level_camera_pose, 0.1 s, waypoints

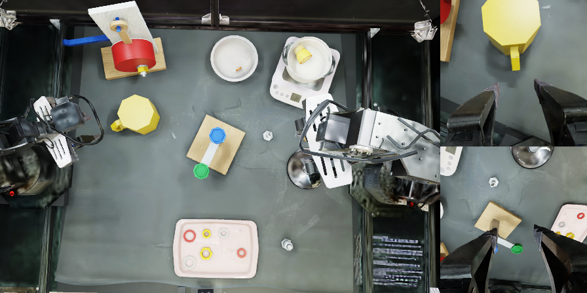R 169 597 51, -4 100 0, 20 1 -98, 42. L -304 740 109, 49 84 23, 40 2 -91, 42. Camera 860, 1 100 9, 100 -1 0
R542649263496600500520501402042 L424685277549584523540502409042

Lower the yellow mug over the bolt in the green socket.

L425689277548585522542500409042
